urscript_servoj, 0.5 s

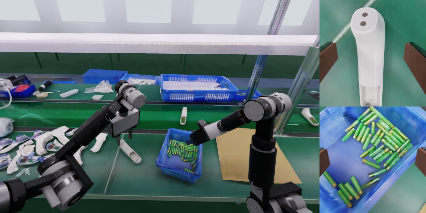R joints 150 -100 -99 -101 14 126 -4, 594 -155 162, 50 29 -82, 50 -87 0, 74. L joints -143 -112 128 -69 -13 122 -92, 675 167 74, 10 10 -99, 71 -70 0, 59. Torso joints 496. Base. Camera 129 -2 601, 85 0 -52, 1 -100 2
servoj([2.6169, -1.7524, -1.7234, -1.7601, 0.2520, 2.1999, -0.0642]) # right
rq_move(0) # right
servoj([-2.4968, -1.9476, 2.2417, -1.2075, -0.2218, 2.1249, -1.6059]) # left
rq_move(52) # left
set_torso([0.496])
set_base([0.000, 0.000, 0.0000])

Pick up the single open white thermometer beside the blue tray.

servoj([-2.4762, -1.9013, 2.2220, -1.1684, -0.3460, 2.0461, -1.6097]) # left
rq_move(51) # left
set_base([0.000, 0.000, 0.0002])
